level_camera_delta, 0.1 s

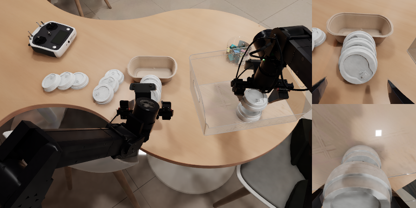R 283 615 425, 1 100 0, 99 -1 -13, 82. L -57 636 440, 7 49 87, 100 -1 -8, 88. Camera 699, -4 83 56, 100 5 0

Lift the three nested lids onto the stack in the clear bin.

R500503500500500500484 L500500500
